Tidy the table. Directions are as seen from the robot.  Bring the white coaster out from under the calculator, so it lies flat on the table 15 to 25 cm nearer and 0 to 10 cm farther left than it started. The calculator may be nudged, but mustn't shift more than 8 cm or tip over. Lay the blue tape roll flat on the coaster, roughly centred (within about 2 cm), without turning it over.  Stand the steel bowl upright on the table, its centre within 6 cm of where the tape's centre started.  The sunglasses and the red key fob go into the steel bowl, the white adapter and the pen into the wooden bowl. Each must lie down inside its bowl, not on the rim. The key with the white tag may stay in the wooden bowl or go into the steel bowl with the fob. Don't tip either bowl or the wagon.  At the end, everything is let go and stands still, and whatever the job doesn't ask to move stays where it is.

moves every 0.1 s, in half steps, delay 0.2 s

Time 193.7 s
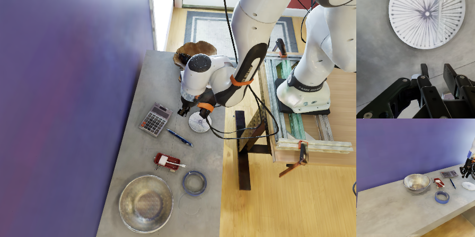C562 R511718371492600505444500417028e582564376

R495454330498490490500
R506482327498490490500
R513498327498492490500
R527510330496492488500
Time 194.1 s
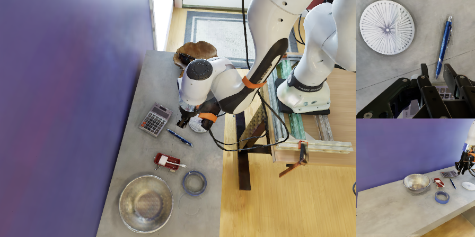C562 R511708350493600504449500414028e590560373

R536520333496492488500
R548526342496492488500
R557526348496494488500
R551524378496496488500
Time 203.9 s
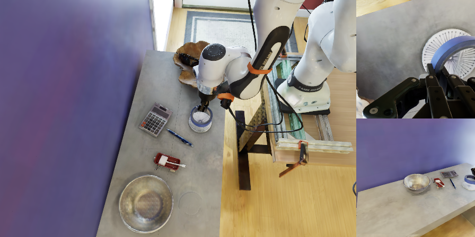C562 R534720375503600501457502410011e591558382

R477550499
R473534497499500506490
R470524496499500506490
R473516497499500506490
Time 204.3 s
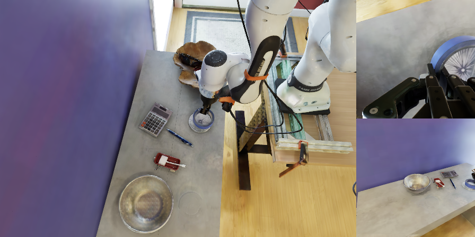C562 R535727375504600501457502410011e584562382

R473512497499498506490
R475512496499498506490
R476512497499498506490
R480512497
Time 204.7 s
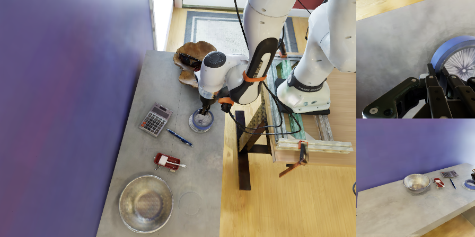C562 R534727375503600500457502410011e583563381

R487510499
R493506500
hold
hold
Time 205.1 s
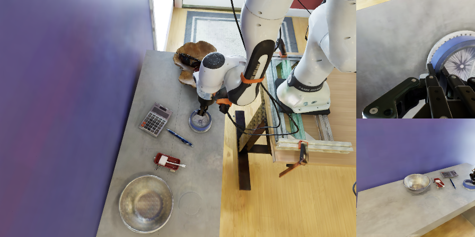C562 R532729375501600500458501409011e581564381

hold
hold
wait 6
R503496500500500500534
R503494500500500500534
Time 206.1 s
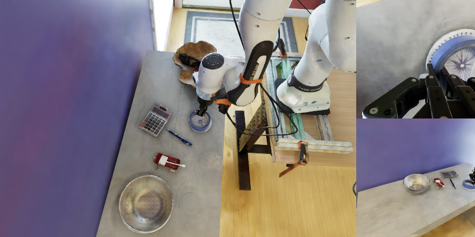C562 R532729375501600500458501409011e581565381

R503488500500500500533
R503480500500500500523
R501444492500502500515
R502408486500502500506
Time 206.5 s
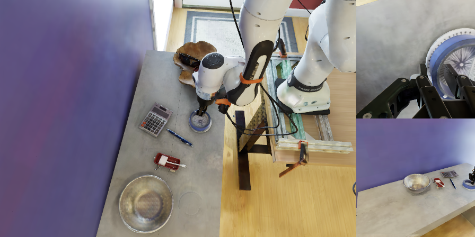C562 R531728375500600500458500409040e582563381

R485384447494508502500
R470370409491514504500
R455382370486520508500
R446402350485524506500
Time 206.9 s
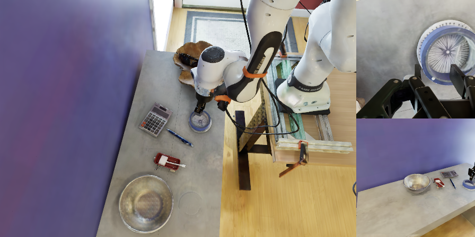C562 R527718372498600498457498410045e589559382

R436440337485526506500
R427472331483526504500
R422500327483526504500
R414520326482526503500
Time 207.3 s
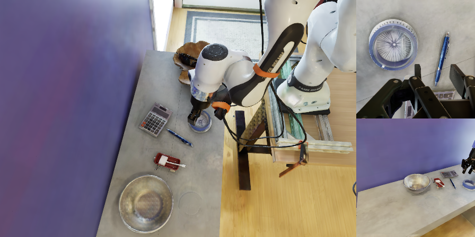C562 R517701347489599490449486415045e598555378

R407532323483526504500
R402540322482528505500
R403544324483526507500
R401544328483526507500
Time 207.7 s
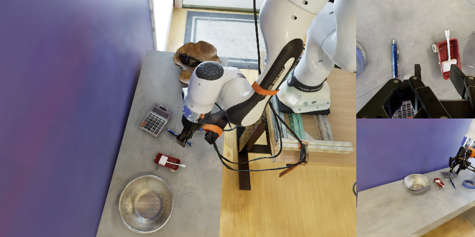C562 R506699323484597482441476423045e591560371

R415542359487522506500
R427538390491520504500
R448534434497514502500
R466530465498512501500
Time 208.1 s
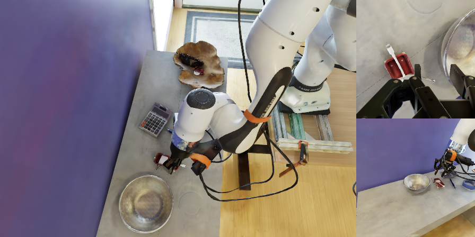C562 R495702300479595476436468430045e583567363

R478526483500508500500
R487522492502508499500
R493520493502506499500
R494520492502506499500
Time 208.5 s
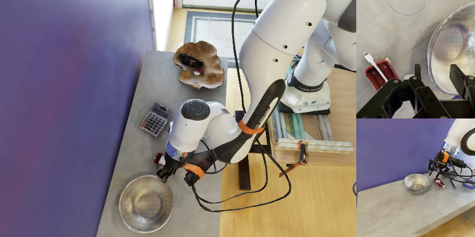C562 R492703297477594476435467432045e581571360

R497520492
R497514492
R498508497
hold
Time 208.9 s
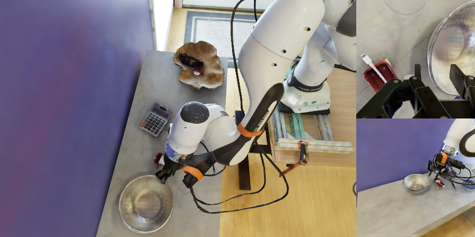C562 R491705296477595477433467433045e580572358

hold
R501496502
hold
R503498500
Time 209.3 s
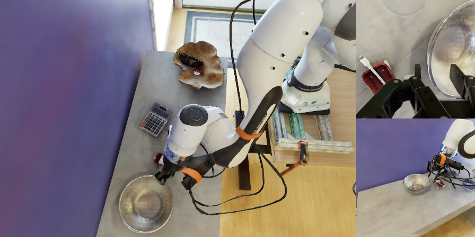C562 R491706296477595477433467433045e579573357

R503498500
R503498500
R503498500
R503498500
R503498500
R497516495
R492534489
R486552483
R478566476
R477568475
R477564477
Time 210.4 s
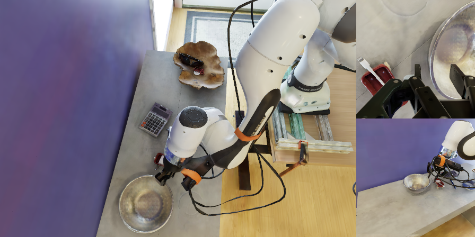C562 R491710295478595477433468433045e578575356

R479552481
R478542483
R482526485
R485516489
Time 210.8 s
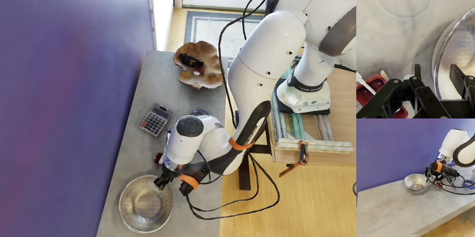C562 R489717293478595477433468433045e574580353

R489510491
R491508494
R494508495
R494508495
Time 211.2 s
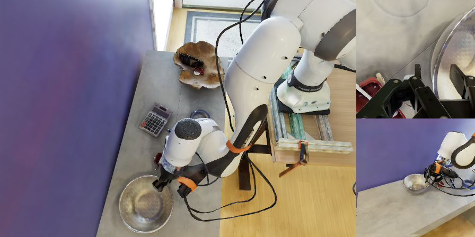C562 R488719292477595477433468433045e573583353

R495508496
R496506498
R499504498
hold
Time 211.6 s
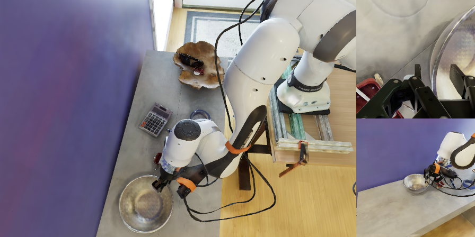C562 R487719292477595477433468433045e573583352

hold
hold
hold
R500498500500500500460
R501498502500500500460
